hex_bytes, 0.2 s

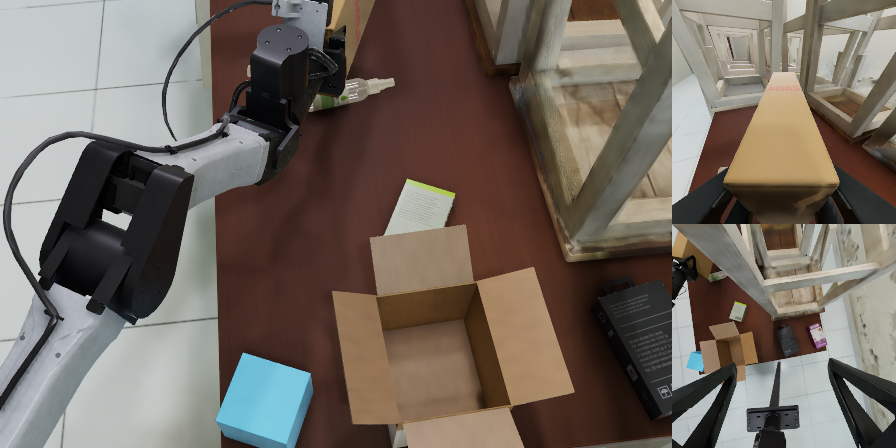R 360 354 273, 1 88 48, 100 0 -2, 98. L -26 662 691, 27 18 95, 96 -5 -27, 46. Camera 850, -1 86 51, 100 1 0

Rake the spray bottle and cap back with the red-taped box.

800800800800800800000800800800800800800FFF
